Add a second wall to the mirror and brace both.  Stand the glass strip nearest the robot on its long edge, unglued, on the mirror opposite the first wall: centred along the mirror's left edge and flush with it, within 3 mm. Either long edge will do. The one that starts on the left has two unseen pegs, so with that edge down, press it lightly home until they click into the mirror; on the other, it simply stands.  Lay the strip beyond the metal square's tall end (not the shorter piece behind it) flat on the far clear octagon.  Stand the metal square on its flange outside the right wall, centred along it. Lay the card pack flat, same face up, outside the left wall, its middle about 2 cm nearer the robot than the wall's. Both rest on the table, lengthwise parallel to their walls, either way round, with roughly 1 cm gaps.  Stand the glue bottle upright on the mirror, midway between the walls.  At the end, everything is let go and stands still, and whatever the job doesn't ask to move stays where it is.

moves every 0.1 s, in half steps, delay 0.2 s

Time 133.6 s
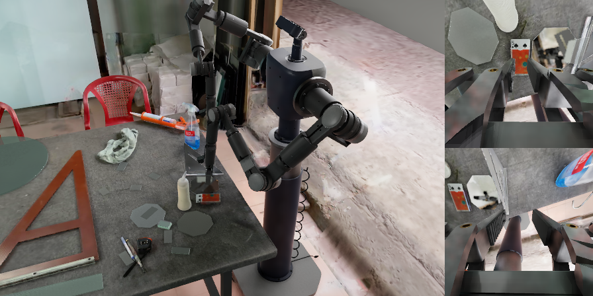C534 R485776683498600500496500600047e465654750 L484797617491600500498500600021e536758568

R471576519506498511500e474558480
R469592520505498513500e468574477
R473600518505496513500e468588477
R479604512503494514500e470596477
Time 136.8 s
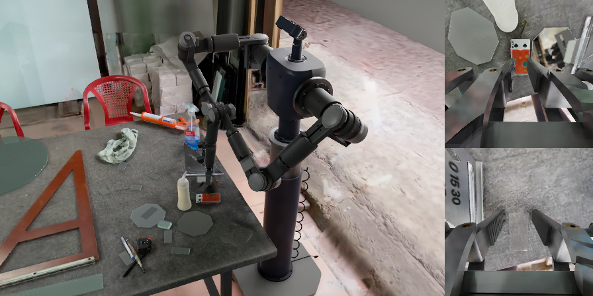C534 R473825685473596497491500600047e455694737 L484797617491600500498500600021e536758568

R500500500
hold
R500498500
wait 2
R500498500500500500495
R502496499500500500495
R502498499500500500491
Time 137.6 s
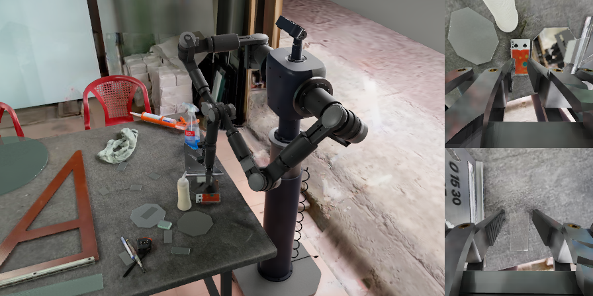C534 R473825685473596497491500600048e455694737 L484797617491600500498500600021e536758568

R500500500500500500491
R500500500500500500491
R500500500500500500491
R500500500500500500491
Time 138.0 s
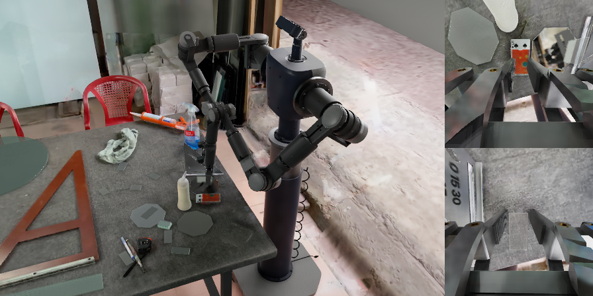C534 R473825686473596498491500600036e455693737 L484797617491600500498500600021e536758568

R500500500500500500491
R500500500500500500491
R500500500500500500495
R499500498500500500495
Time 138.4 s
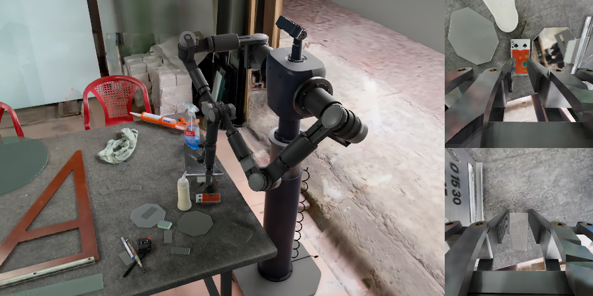C534 R473825686473596498491500600033e455693737 L484797617491600500498500600021e536758568

R499462498500500500495
R500424500500500500505
R496410495
R494408496
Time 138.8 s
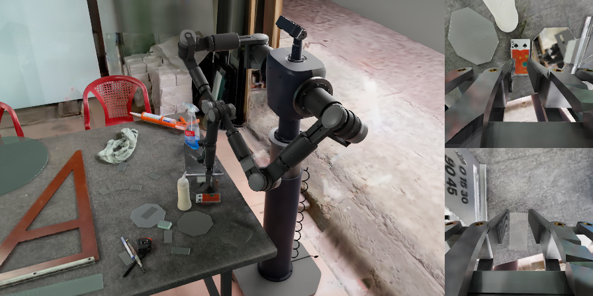C534 R474818685473596498492500600033e456688738 L484797617491600500498500600021e536758568

R495408498e516412520
R492408496e520412520
R492406496
R492406496
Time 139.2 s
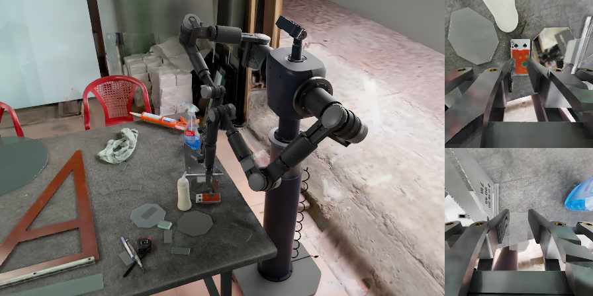C534 R474799685473596498492500600033e458673742 L484797617491600500498500600021e536758568

R494446496
R494484496
hold
hold
